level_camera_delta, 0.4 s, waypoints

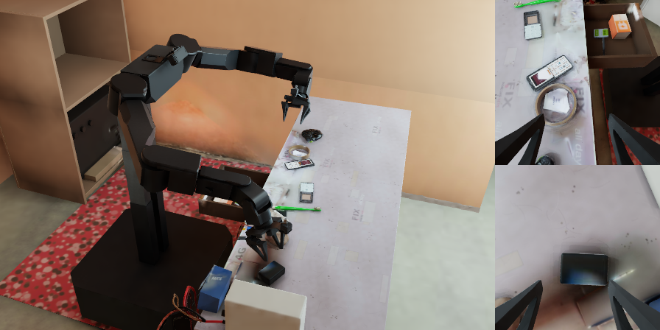R 75 1081 1125, 31 90 -30, -66 -2 -75, 69. L 185 1035 1841, -24 70 -67, -94 0 34, 68. Camera 1167, 0 56 83, 100 0 0

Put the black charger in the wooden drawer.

R498523490502505499501 L500500500500500500501
